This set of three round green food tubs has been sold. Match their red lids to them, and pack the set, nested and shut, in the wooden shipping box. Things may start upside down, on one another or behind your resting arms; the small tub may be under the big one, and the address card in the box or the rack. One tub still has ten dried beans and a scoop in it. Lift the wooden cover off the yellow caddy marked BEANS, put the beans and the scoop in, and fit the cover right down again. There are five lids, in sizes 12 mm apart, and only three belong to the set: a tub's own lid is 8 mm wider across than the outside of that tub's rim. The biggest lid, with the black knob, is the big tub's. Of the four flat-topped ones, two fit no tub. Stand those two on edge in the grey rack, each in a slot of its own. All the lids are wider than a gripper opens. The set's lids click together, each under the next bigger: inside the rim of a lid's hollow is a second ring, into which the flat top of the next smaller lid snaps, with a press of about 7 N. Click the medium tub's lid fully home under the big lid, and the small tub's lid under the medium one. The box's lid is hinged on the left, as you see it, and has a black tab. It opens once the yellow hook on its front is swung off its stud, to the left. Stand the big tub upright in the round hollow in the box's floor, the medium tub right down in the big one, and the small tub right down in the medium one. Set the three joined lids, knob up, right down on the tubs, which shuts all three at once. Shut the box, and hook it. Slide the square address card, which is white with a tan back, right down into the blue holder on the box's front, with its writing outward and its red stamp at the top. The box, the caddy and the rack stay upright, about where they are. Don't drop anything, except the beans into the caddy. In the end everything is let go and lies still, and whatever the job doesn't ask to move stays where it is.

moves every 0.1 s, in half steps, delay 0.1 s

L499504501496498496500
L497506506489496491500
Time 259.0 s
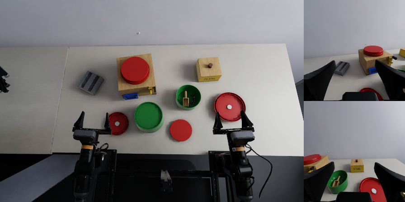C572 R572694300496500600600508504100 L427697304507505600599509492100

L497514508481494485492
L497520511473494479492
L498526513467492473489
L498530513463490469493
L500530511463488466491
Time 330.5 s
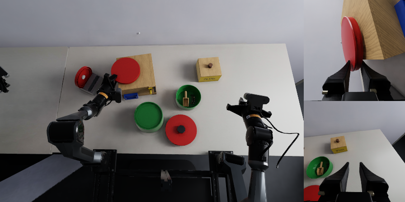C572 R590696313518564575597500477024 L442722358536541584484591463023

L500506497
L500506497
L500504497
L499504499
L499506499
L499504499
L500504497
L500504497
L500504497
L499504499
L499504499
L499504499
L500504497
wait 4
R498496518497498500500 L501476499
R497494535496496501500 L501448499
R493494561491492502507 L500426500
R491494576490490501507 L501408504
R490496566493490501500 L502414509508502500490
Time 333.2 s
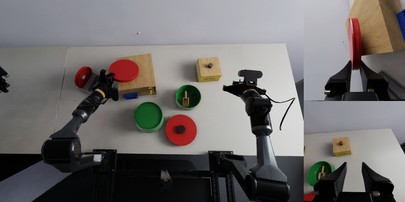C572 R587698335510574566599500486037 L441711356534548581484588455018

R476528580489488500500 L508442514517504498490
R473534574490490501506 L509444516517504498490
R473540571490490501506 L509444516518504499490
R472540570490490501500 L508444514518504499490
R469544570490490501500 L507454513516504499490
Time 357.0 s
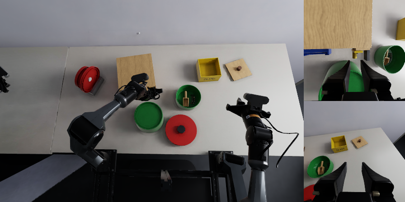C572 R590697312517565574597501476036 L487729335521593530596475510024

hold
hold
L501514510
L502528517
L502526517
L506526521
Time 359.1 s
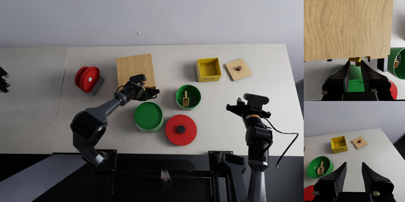C572 R590697313517565574597501477036 L483737337521594529597476510024

L497496506
L497496506
L497496506
L500496506
L500496506
L501496504
L501496504
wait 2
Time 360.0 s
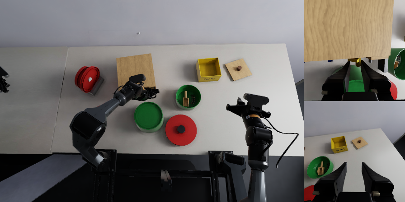C572 R590697313517565574597501477036 L482737337521593529596475510024

hold
L513490502
L524484502503498500500
L519470491
L508462473
L507460463501512501500
L510464458504524502500
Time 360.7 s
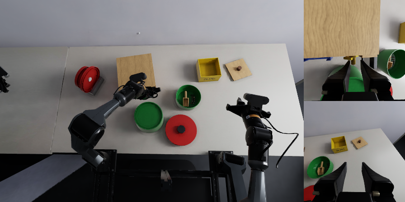C572 R590697313517565574597501477036 L484732338522592533596474510024

L522482456506536500500
L531496457507544502500
L543500461510546499500
L548498467516546496500
L552496471519544494506
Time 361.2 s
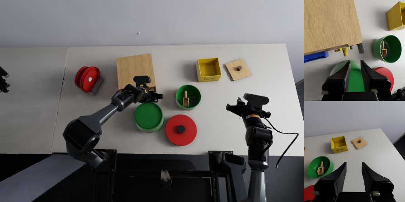C572 R590697313517565574597501477036 L490727331532589533594474481024

L552496474521544494506
L552494477524542494506
L552492479526540495500
L549492485528538495500
L546494488530536497500
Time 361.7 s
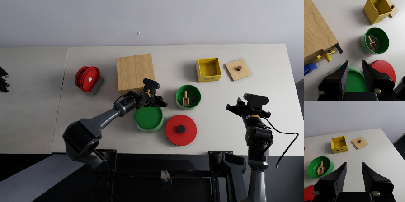C572 R590697313517565574597501477036 L499726328544582536585476453033

L541494492534534499506
L537494496535532500506
L533494500537530504506
L530494503538526506500
R489504515494498503500 L525496504539524507500
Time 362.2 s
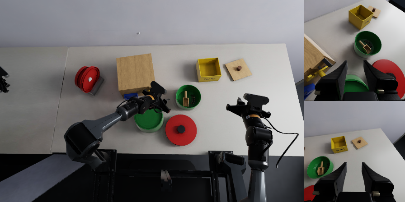C572 R590697313517565574597501477036 L506723328553572544571490430040

R480508529490496507500 L520498504541522512500
R467512547485494511500 L514502506539520516505
R457522559481492512500 L510504505538516517505
R461522552481494512500 L506506503528510515500
R458526549481496509500 L500512503522508515500
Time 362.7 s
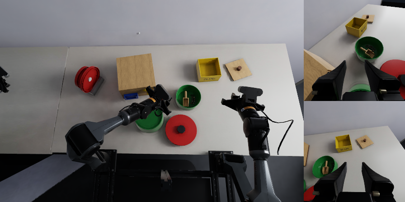C572 R583699321509571570598505482036 L509720331556561556559519421046

R451532550480496508500 L499516501521508516500
R445536553480494508500 L499516501522508518500
R463524537484498506500 L500518497516506515500
R460526534484498504500 L497518500515504513500
R450532535483498502500 L494518500515504516500
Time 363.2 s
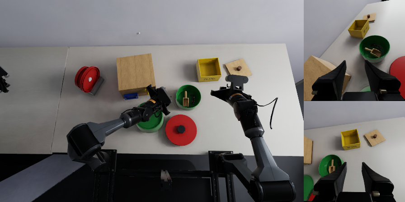C572 R573705330503579561599507486036 L508720333554556563553536423046

R440542541480496502500 L492518500519504521500
R461530528486498502500 L494518497515504516500
R458532525487498501500 L493520498513504518500
R449538525486498499500 L490522498513502518500
R438546530483498499500 L489522500519504523500
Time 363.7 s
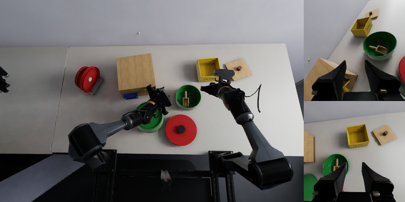C572 R564712336500584554599507489036 L506719334550553569548549427046

R457534521487500498500 L492522497511502517500
R458534517489500497500 L489522497512502519500
R450540516487498495500 L486524497512502522500
R438550519485498495500 L483524496515502525500
R457538512489500497500 L489524497511502520500
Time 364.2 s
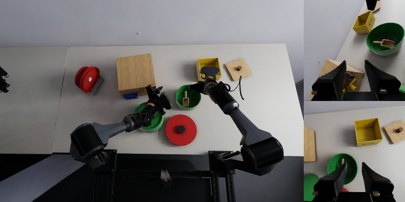C572 R550721341499589545600505492036 L503720335544550575538565434046

R457538510490500495500 L487526495509502522500
R453542508489500494500 L485528495509502524500
R447548508489498494500 L483528496510502526500
R459538505492500494500 L485526495508500520500
R473538503493500495500 L486528494506500521500
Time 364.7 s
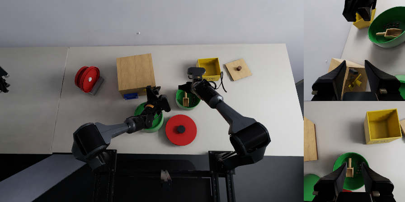C572 R541729342500591540600503494036 L500722336538549579529574440046

R481536503496502496500 L486530494508502523500
R486536502496502496500 L486530494506502524500
R486530505 L486528494505502520500
R487524507 L490526493502500517500
R491516505 L490526495501500516500
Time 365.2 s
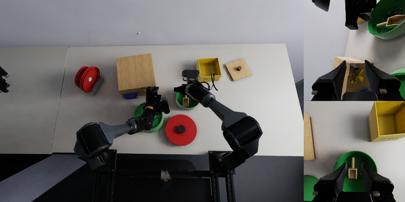C572 R537735342502593537600500494036 L497724337533548582519581445046

R496508504 L492524500501502516500
R498504504 L490524504502502514500
R500504503 L490524507502500514500
R500504503 L490524507502500514500
R500504503 L493520504501500510500
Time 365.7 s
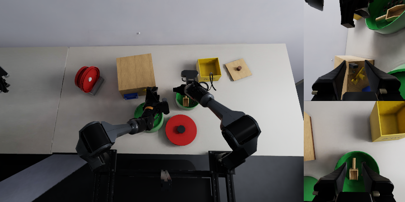C572 R537736342502593538600500494036 L495726338529548583511584447046

R500504503 L496516501500500506500
L499514499
L500514497
L500514497
L500514497
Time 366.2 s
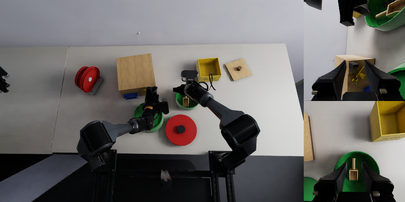C572 R537737342503593538600500493036 L495726338528548583510585448046

L500512497
L500508497
L500504497
hold
hold
